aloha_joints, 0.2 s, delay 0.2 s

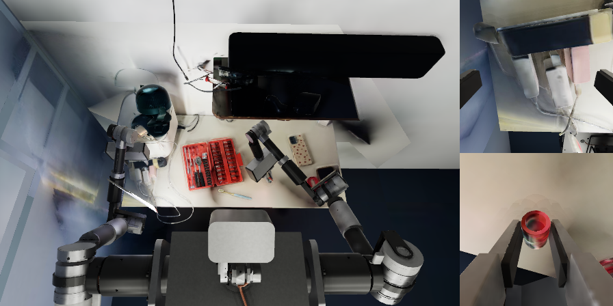R joints 148 -93 -137 -58 31 130 -7, 423 -184 39, -28 -37 -89, 72 -70 6, 18. L joints -111 -86 102 -112 -9 130 -16, 473 425 117, 2 1 -100, -1 -100 -1, 82. Camera -21 26 1234, 44 -2 -90, -1 -100 2
[-1.939, -1.507, 1.785, -1.948, -0.158, 2.274, -0.283, 1.00, 2.576, -1.627, -2.383, -1.021, 0.539, 2.270, -0.114, 0.22]

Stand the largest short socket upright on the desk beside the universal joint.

[-1.932, -1.504, 1.784, -1.952, -0.157, 2.271, -0.281, 1.00, 2.433, -1.474, -2.317, -1.471, 0.466, 2.061, -0.013, 0.18]
